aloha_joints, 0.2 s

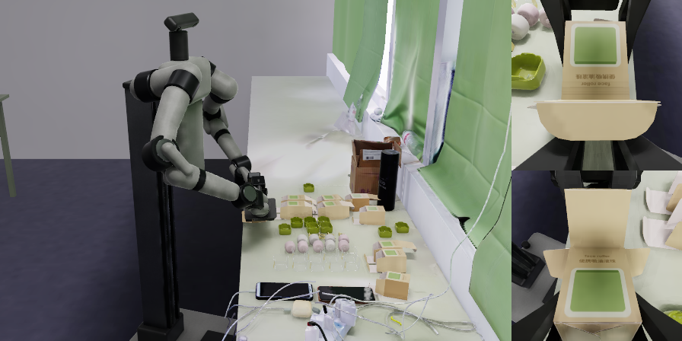R joints -14 53 -52 -105 -3 -11 -59, 307 -31 56, -33 70 -63, 91 43 0, 47. L joints 36 59 -22 -128 2 -7 -23, 282 19 38, 39 -83 -39, -91 -42 1, 20. Torso joints 677. Base. Camera 847 -1666 844, -30 89 -34, 95 32 0
[0.636, 1.035, -0.386, -2.237, 0.037, -0.117, -0.401, 0.22, -0.248, 0.931, -0.912, -1.839, -0.050, -0.196, -1.031, 0.52, 0.677, 0.000, 0.000, 0.000]

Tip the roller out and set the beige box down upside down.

[0.625, 1.026, -0.398, -2.203, 0.032, -0.136, -0.400, 0.22, -0.267, 0.937, -0.948, -1.888, -0.105, -0.111, -1.004, 0.02, 0.677, 0.000, 0.000, 0.000]
